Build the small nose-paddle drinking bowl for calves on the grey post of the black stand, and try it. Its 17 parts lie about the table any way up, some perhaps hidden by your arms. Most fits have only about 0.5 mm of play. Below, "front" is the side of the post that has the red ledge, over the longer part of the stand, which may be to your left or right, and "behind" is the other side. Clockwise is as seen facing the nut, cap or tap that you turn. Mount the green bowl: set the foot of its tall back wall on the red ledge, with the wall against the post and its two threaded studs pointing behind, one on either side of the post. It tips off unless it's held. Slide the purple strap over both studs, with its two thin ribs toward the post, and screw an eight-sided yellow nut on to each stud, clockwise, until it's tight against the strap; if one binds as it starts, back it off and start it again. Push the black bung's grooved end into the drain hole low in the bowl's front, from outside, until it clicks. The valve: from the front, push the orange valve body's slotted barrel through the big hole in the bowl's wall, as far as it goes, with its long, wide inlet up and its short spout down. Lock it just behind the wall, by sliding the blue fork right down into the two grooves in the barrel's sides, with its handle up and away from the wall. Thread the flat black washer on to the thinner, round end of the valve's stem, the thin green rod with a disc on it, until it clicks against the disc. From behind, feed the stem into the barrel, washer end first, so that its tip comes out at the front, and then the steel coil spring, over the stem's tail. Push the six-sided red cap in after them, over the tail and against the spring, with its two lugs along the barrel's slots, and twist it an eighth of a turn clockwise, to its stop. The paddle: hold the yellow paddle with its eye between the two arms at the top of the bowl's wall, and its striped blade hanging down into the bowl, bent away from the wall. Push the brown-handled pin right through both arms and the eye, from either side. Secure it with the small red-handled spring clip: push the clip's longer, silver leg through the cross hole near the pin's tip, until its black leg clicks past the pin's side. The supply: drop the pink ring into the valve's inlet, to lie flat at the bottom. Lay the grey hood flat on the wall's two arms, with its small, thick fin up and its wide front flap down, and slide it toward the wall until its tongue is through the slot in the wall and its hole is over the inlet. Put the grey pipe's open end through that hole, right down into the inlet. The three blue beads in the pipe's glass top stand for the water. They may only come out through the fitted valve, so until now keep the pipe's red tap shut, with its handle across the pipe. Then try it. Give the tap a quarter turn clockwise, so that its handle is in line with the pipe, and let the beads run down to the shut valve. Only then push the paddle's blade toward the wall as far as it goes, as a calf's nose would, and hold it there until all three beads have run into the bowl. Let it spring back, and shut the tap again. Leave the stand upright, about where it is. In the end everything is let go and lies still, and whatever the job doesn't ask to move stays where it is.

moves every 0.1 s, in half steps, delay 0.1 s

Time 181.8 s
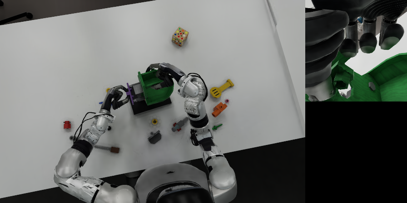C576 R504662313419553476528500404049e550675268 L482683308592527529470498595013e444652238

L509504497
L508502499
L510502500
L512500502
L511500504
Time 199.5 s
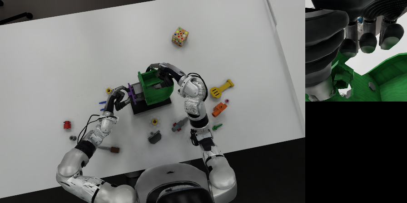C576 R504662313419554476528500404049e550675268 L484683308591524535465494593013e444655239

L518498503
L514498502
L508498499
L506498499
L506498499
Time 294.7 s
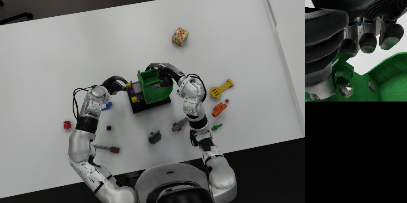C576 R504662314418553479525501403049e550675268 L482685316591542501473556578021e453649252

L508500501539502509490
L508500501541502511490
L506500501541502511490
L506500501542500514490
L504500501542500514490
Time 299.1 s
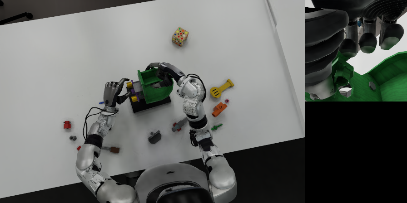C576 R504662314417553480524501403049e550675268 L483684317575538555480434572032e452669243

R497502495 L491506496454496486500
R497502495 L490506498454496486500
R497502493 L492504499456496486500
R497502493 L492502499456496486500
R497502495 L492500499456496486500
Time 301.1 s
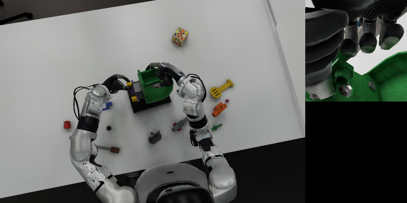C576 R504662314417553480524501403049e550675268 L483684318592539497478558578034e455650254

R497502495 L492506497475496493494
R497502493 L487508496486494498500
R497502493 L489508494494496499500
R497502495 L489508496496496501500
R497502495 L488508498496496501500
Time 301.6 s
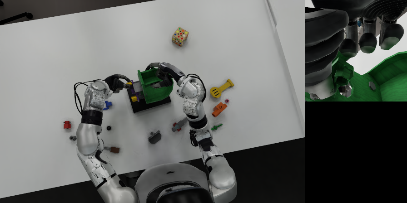C576 R504662314417553480524501403049e550675268 L484684318594534493481568571029e460649258

R497502495 L488508498496496501500
R497502495 L488508498496494501482
R497502493 L492504499498496500482
R497502495 L494502499498498500491
R497502495 L492502499498498500491
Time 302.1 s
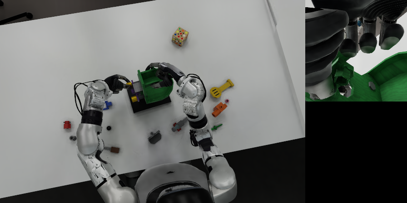C576 R504662314417553480525501403049e550675268 L484685317594535493480568570021e460649258

R497502495 L494502499498498500491
R497502495 L496502499506498503490
R497502495 L496502499515498505490
R497502495 L498500500521500506490
R497502495 L498500500521500506490
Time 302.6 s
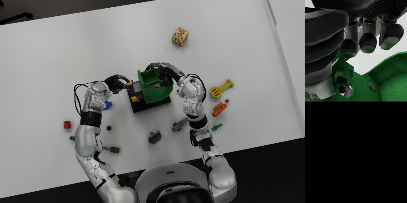C576 R504662314418553479525501403049e550675268 L484685317593536495479564574021e458649256

R497502495 L496500499525498509490
R497502495 L496500499529498509490
R497502495 L498500500533498510490
R497502495 L498500502535498510490
R497502495 L498500502537498511490
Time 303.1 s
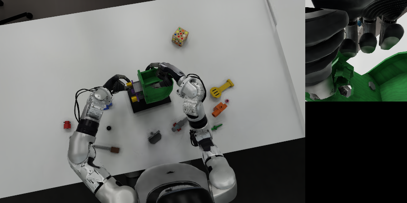C576 R504662314418553479525501403049e550675268 L484685317591542503476546585021e452652251

R497502495 L496500501538498513490
R497502495 L496502499540498515490e485532471
R497502495 L496502499542500516490e487534471
R499502496 L496502501543498518490
R498502498 L498502502545498518490
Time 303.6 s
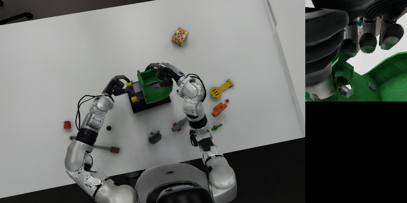C576 R504662314418553479525501403049e550675268 L484684317588545516473520594021e449657245

R498502498 L500502502545498518490
L499504504547498519490
L499504504547498519490
L499504504548496517490
L501504504548496517490
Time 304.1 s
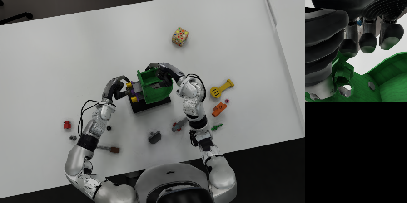C576 R504662314418553479525501403049e550675268 L483684317583547530474487596022e448662241

L503504505548496517490
L503504505546496516490
R499502496 L503506505542496516490
R497502495 L504508503526498511490
R497502493 L501508504511498506490
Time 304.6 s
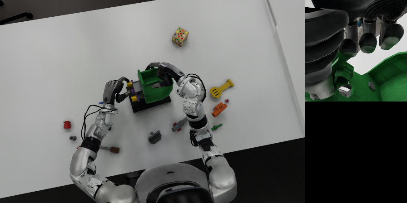C576 R504662314417553480524501403049e550675268 L483683317579542546476453585020e449667240

R497502493 L503508505
R499502494 L501508504
R497502493 L502508502
R497502493 L501508504
R497502493 L503508505
R497502493 L501508504
R497502493 L502508502
R497502493 L504508503
R497502493 L503508505
R497502493 L501508504
R497502493 L501508504
R497502493 L501508504498496500515
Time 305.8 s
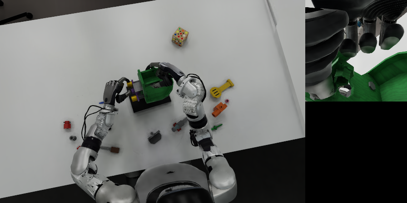C576 R504662314417553480524501403049e550675268 L483683317578541547477450583019e450667240

R497502493 L501508504498496500515
R497502493 L504508503498496500508
R497502493 L506502499
R499502494 L506492499
R497502493 L504494499
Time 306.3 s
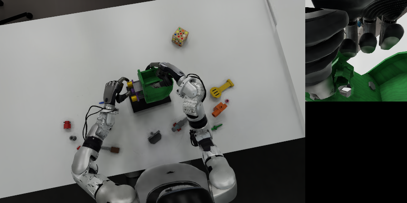C576 R504662314417553480524501403049e550675268 L483686317576544548475452584026e450668240

R497502493 L502494498
R497502493 L498494498487502494509
R497502493 L493496495472502489509
R497502493 L495498495458502482506
R497502493 L498498500457502482500
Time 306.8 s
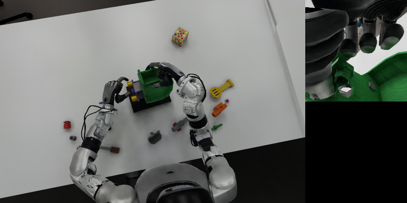C576 R504662314417553480524501403049e550675268 L482685317578545543474461588032e449666240

R497502493 L498496502455500482500
R497502493 L498496502455500482500
R497502493 L498496500455500482500
R497502493 L498498500455500482500
R497502493 L498498500457498482500
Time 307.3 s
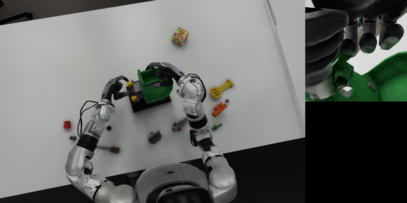C576 R504662314417553480524501403049e550675268 L482685317584547527472496596033e448661241

R497502493 L498498500457498482500
R497502493 L502496502455498482494
R499502494 L505496505455498482494
R497502493 L504500503470498486500
R497502493 L502502498485500491500
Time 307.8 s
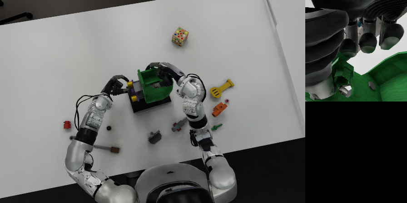C576 R504662314417553480524501403049e550675268 L482685317589543514472528592033e449657246

R497502493 L500502498494500497500
R497502493
R497502493
R497502493
R497502493
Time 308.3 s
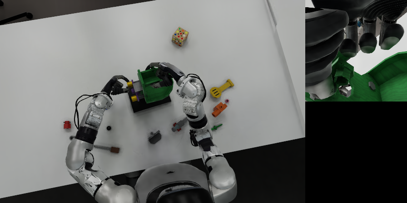C576 R504662314417553480524501403049e550675268 L482685317590542513472533590032e450657246

R497502493
R497502493
R497502493
R497502493
R497502493
R497502493
R497502493 L502498500496500497500
R497502493 L502498500492500497500
R497502493 L502498500494500497479
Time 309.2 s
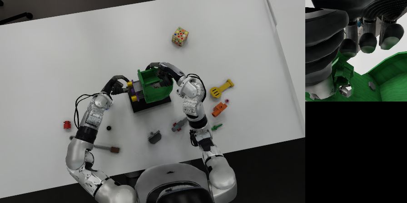C576 R504662314417553480524501403049e550675268 L482685317590541512472534590032e450656247

R497502493 L500500500498500498479
R499502496 L498500500500500500491
R499502496 L498500500500500500491
R497502493 L498500500500500500491
R497502493 L498500500513500504490
R497502493 L500500502529500509490
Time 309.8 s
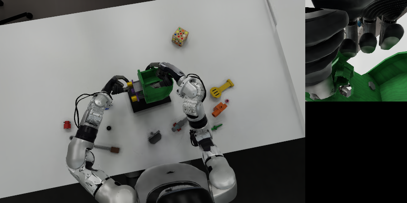C576 R504662314417553480524501403049e550675268 L483685317591540511473536589022e450656247

R497502493 L502500500540500513490
R497502493 L500500500542500514490
R497502493 L500500500542500514490
R497502495 L500500500542500516490
R499502496 L500500500544500516490
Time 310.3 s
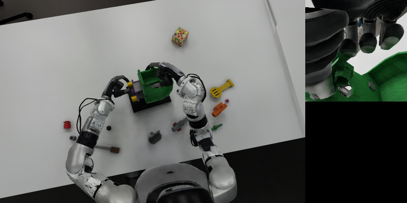C576 R504662314417553480524501403049e550675268 L483685318588542523471508595022e448661243

R499502494 L500500500544500516490
R497502493 L500500500544500516490
R497502493 L500500502542500514490
R497502493 L498500502529500509490
R497502493 L498500500513500504490
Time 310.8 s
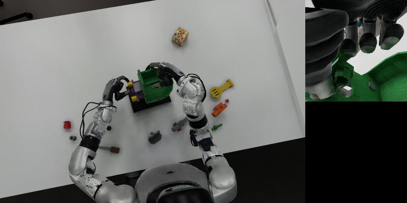C576 R504662314417553480524501403049e550675268 L483685318583542536472476593021e449665241

R497502493
R497502495
R497502493
R499502494
R497502493
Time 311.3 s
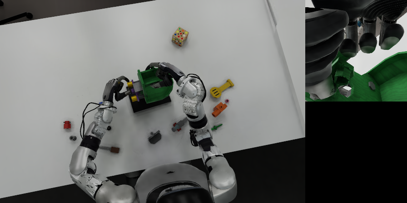C576 R504662314417553480524501403049e550675268 L483685318583542537473472592021e449666241

R497502493
R497502493
R497502495
R497502495
R497502493
R497502493
R497502493 L500500500509498504490
R497502495 L500500500519498507490
R497502493 L498500500527500509490
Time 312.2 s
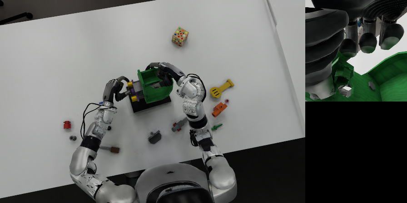C576 R504662314417553480524501403049e550675268 L483685317582542539472469591021e449667240

R497502493 L498500500529500509490
R497502493 L498500500529500509490
R497502493 L498500500526500511490
R497502493 L498500500517500507490
R497502493 L498500500509500504490
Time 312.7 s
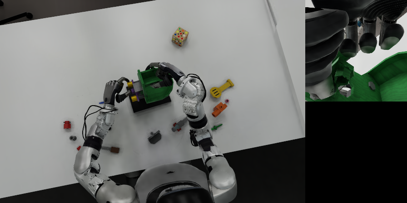C576 R504662314417553480524501403049e550675268 L483685317580538547475450583021e451669241

R497502493
R497502495
R497502495
R497502493
R497502493
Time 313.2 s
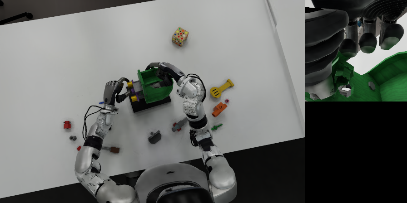C576 R504662314417553480524501403049e550675268 L483685317579538548475448582021e452670241

R497502493
R497502495
R497502495
R497502493
R497502493
R497502493
R497502493500498500521 L498500502500500500514
R497502493498498500521 L498500502500500500514
R499500496500498500511 L498500502500498500506
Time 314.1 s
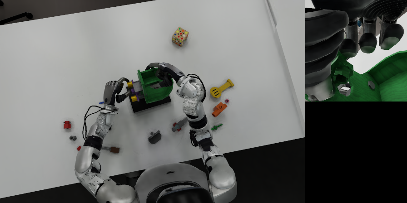C576 R504663314418553478525499403056e550675268 L482685317579537549475447581023e452670241

R500488502 L504500501
R500488502 L506500499
R500490502 L506500499
R500490502 L504500501
R500492502
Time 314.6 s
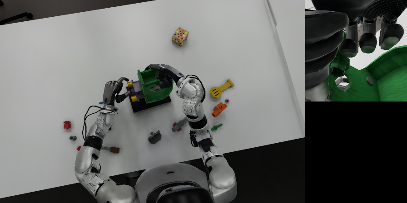C576 R504664313418553477526498403062e550676267 L483685317579537549475447581026e452670241

R500492500
R500494500
R498494500
R498496500
hold
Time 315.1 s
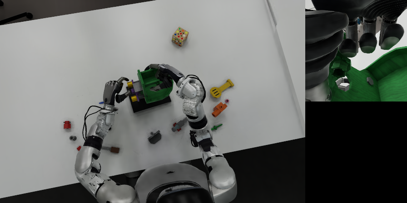C576 R504663313418553478526499403062e550676267 L483685318579537549475447581026e452670241

hold
hold
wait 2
R503490505 L491500496
R507480507 L479500492
R510476510 L472500489
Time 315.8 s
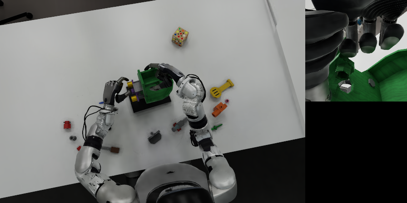C576 R503662313419554478526501404062e550675268 L482685317579537549475447581026e451670241

R514480513 L465502490
R527484509494500499500 L465494490494490501500
R535482500497498495500 L464486487487478502500
R549486478502490490491 L476480488484472501500
R558490460504484487491 L488478490482470499500
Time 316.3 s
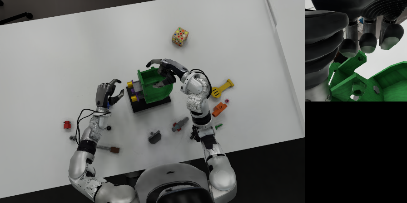C576 R507655313421556476531502405062e552671271 L475683315575541552471450581026e448667237

R555496457506482487500 L491482492486474498500
R555506455506482487491 L487484492486472498500
R558516451507480485491 L485482493484470499500
R555518457506482487500e571506480 L485482493486472499500
R552526459506482487492e574508473 L485478493486472499500
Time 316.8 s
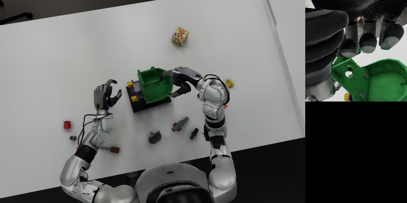C576 R518655303433567469545505411048e563671270 L473679313563547562454459579026e444662234

R551538454504482487492 L483476493488472500500
R547542452504480487500 L483474493488472500500
R552542459508484489493 L479474490486472498500
R554548461508484489493e563518442 L474470489487472496500
R553552463508486489500e566512437 L472468487487472496500
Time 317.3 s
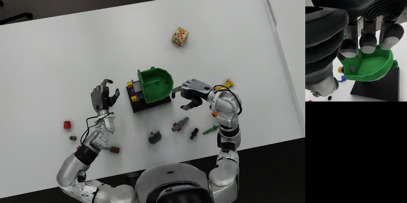C576 R529663292447577465559504420034e575675262 L470674312552552568438468572026e443658234

R547554464508484489500 L453466481489482492500
R541554465507486493500 L436466474492490488500
R544558469508488491500 L428466473497496485500
R546560472508490491500e536506433 L434472474501506482500
R545562474508490491500e534502435 L427478475505512485500
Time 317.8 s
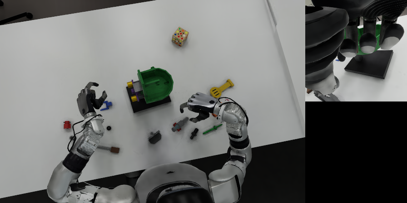C576 R537677283459583463570503429033e584680249 L458667307549554569429479567026e441651228

R543564473506490491500 L423478474509516485500
R529540487505496497500 L454476486509514494500
R531544487505498495500 L450478485511514494500e501496474
R535554486503498492500 L442484481509514494500e500502478
R538562480502498490500 L425488476509512496500
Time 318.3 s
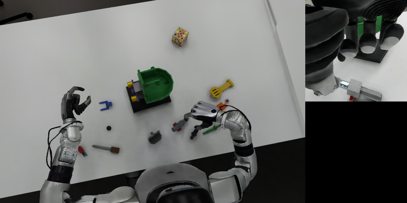C576 R543688278467587464577503436033e588681239 L445666302562545564434485574026e439646218

R533550486501500492500 L442478483511512498500
R528542489501502494500 L463486489506506501500
R526538490501502494500 L483494495
R526536492 L492498497
R524530492499504496500 L492500497
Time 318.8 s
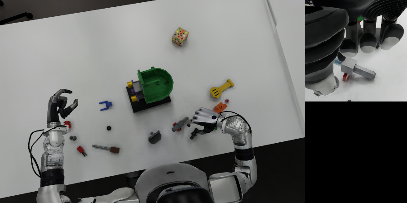C576 R547697274473590466580502440033e588682233 L437664300567540562438484577026e439647216

R521526494496504497500 L492500497
R519522493496504497500 L492500497
R519522493496504497500 L492500499
R520522491496504497500 L496498499
R520522491494506497500
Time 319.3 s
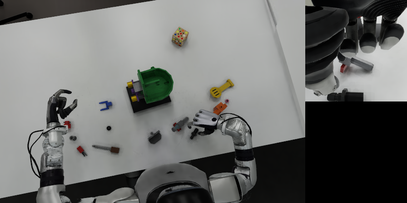C576 R549701273475591467582502443033e587683232 L437664299566541563438483577026e439647215

R517518495494506497500
R515512497494508497500
R515508497494508499500
R513506496496508499500
R513506498496506499500
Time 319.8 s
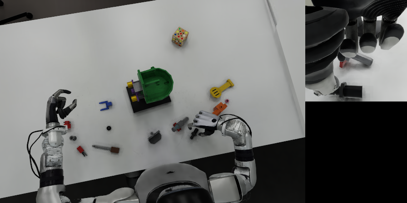C576 R549703272476591467582501443033e587683231 L436663299566541563438483577026e439647215

R513506498496506499500
R510504500496506499500
R506502499
hold
hold
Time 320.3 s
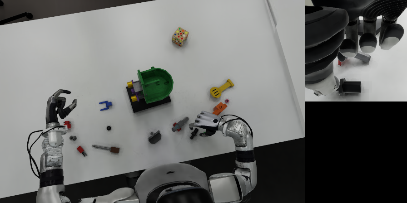C576 R551704272476591466580500441033e587683230 L436663299566541563438483576026e439647215

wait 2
R507514507
R512528514
R514538515
R507540507
R502534500
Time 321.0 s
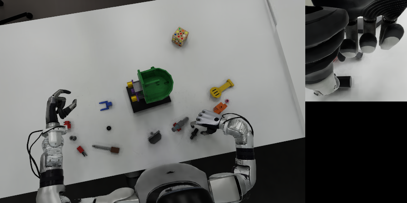C576 R553708275475591467580500440033e587683232 L436663299566541563438483576026e439647215

R496530497
R495526495
R493526495
R495518495498498500491
R496510497498498500491
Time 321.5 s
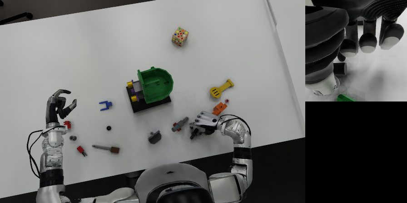C576 R553714274475591466580499440030e585685232 L436663299566541563438483576026e439647215

R496502499500498500491
R496502499500498500495
R496502499
R496500499
hold
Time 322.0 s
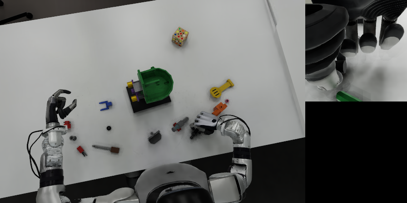C576 R553714274475591466580499440018e584685232 L436663299566541563438483576026e439647215

hold
R498500500500500500484
R498500500500500500484
R500500500500500500489
R500500500500500500489
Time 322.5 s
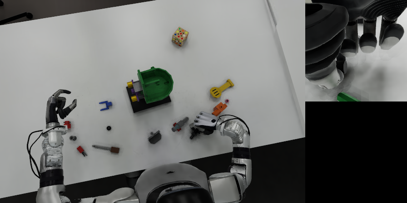C576 R552715274475591466580499440014e585685232 L436663299566541563438483576026e439647215

R500500500500500500489
R500484500
R500468500
R498440500
R498426500
R496444499
R496472499
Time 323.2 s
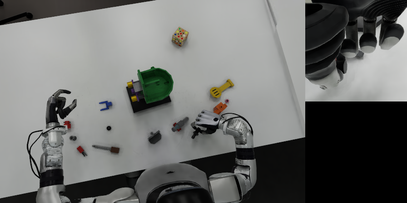C576 R552706274477591466581498441014e587683232 L436663299566541563438483576026e439647215

R500490500
R502496500
R502496500
R504496501
R502496500
